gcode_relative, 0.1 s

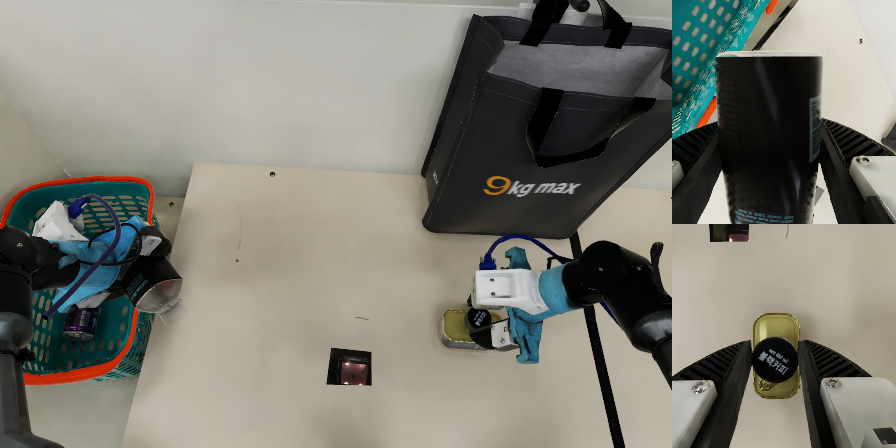R 309 -162 243, 5 41 -91, 100 -1 5, 39. L 335 359 304, 41 -23 -88, 58 -68 45, 65. Camera 46 59 974, 50 2 -87, 6 -100 2

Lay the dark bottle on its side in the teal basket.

T1 G91 G1 X-0.3 Y-0.5 Z-1.5 A0.0 B0.0 C0.0 S0.0
T2 G91 G1 X1.1 Y10.4 Z0.2 A1.8 B-0.1 C-1.4 S24.8
